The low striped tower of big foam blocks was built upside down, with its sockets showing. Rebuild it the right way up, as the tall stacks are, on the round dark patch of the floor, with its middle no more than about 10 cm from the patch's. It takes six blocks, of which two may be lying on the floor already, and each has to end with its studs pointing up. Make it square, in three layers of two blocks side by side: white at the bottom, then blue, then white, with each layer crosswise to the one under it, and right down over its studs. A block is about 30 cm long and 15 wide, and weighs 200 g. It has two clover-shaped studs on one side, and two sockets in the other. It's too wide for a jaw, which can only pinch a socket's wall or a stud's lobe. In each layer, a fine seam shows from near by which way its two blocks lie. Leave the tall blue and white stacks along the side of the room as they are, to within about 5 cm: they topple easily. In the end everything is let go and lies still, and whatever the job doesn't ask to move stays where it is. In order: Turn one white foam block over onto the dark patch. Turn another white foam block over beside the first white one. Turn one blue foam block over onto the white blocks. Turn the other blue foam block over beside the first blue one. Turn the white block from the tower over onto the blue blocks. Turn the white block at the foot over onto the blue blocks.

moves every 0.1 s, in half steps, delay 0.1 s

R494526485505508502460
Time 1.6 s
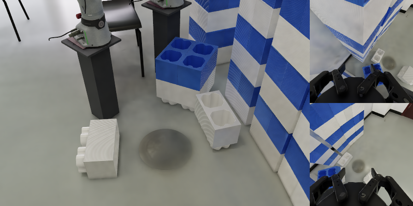C542 R470602529537587467431502428088e371558644 L594601660537588468431503428088e472559751

R486552471510518504460
R480574456513526506460
R484560459510522504460
R481562454510524504460
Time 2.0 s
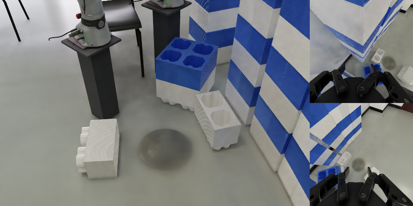C542 R468610526532590470425504433057e375554643 L594601660537588468431503428088e472559751

R481564452510526504460
R478574446512530504460
R482558455508522503467
R480562454510524503476
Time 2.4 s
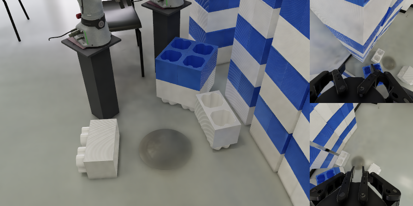C542 R466618521527592472419506442023e380549640 L594601660537588468431503428088e472559751

R479566452510526503486
R475574450512530504495
R470582447512532504500
R470586447514532503500
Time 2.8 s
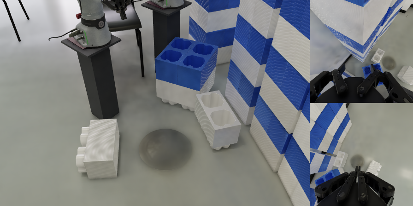C542 R462629515522594475411508454004e389541632 L594601660537588468431503428088e472559751

R470588447514532503500
R468588448514532503496
R468586448513532501514
R471584449513532501500
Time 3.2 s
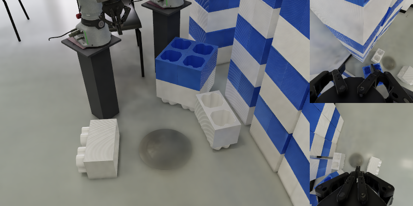C542 R458641510517596479406509467003e396536624 L594601660537588468431503428088e472559751

R471582449513534501500
R471582449515534500492
R471582449514532499487
R469584450514532499490
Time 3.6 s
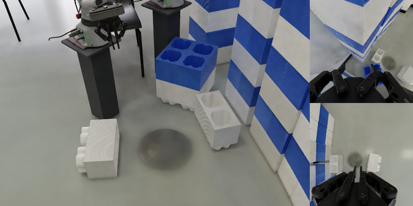C542 R452656505513598485402511484005e405531610 L594601660537588468431503428088e472559751

R467586451513534499500
R468584452513534499500
R467586455513534499500
R466588458513532499495
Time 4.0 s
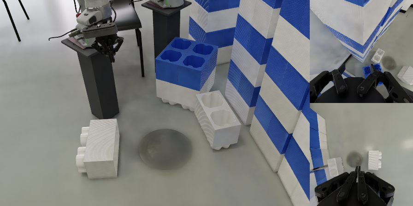C542 R448667501512599490401512498005e411530597 L594601660537588468431503428088e472559751

R466586458513532499514
R465588460513530499500
R463588461511528500500
R462588464511526500492
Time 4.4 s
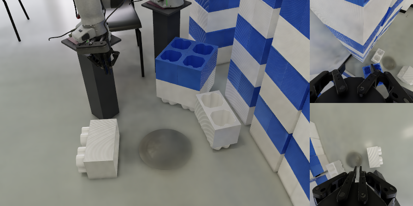C542 R442681498512599496402512518019e419533581 L594601660537588468431503428088e472559751

R461590466511526500485
R457590468510526498489
R455588468510526498500
R454590471510526498500
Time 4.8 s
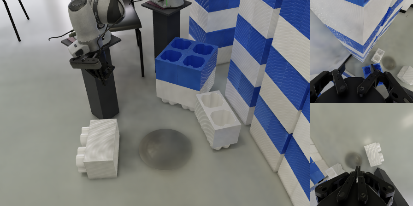C542 R436694496513599502406512533004e425538568 L594601660537588468431503428088e472559751

R457592474510526498500
R460590475509526496500
R461592477509526496495
R460592480509528496514
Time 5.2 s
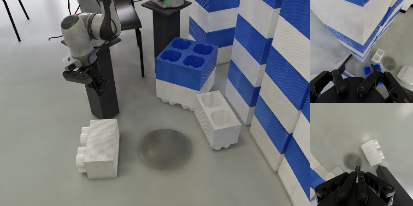C542 R429706495515599506413510547005e428545555 L594601660537588468431503428088e472559751

R458590482507526497500
R460592486507526495500
R459592489507526495491
R457592489507528495486
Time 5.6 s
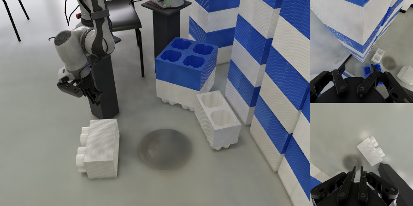C542 R423718496517598510419508559017e427553545 L594601660537588468431503428088e472559751

R455592490506528493489
R456592492506528493500
R457592494508528493500
R457592496508528493500
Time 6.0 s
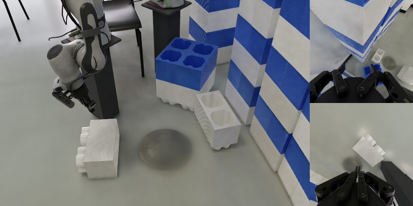C542 R416731497521597512429506571004e423563536 L594601660537588468431503428088e472559751

R460590497507528491500
R461590500506528489496
R477564496503520490514
R475564497503520490500
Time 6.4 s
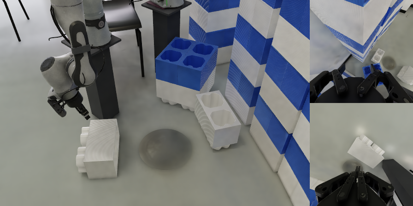C542 R407745500524596514441503581004e416575528 L594601660537588468431503428088e472559751

R476566499503522490500
R471574503504524488492
R478558500502520488486
R473564502502520488489
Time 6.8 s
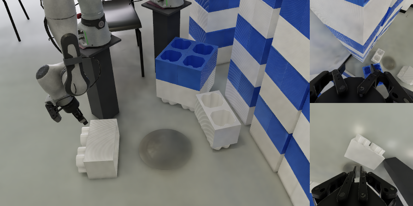C542 R402754502528595514451502587006e410584524 L594601660537588468431503428088e472559751

R469568504502524488500
R466574507502526488500
R475560502502520488500
R472564505502520488496
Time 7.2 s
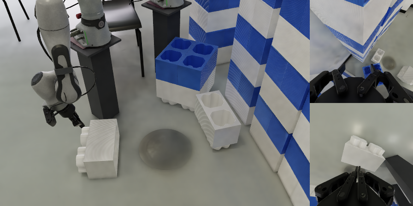C542 R397763505532594513460501591005e404592522 L594601660537588468431503428088e472559751

R470568506499524487514
R465574510501528487500
R472560505500522489500
R469564508499522487492
